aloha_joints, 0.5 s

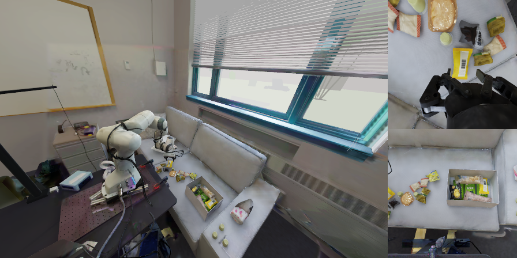R joints 31 80 0 -88 6 167 -22, 488 294 57, -4 2 -100, -73 69 4, 75. Camera -73 -677 1075, 62 64 -45, 74 -67 6
[0.540, 1.389, -0.008, -1.528, 0.099, 2.910, -0.388, 0.91]

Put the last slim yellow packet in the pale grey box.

[0.567, 1.472, -0.026, -1.442, 0.111, 2.926, -0.344, 0.92]
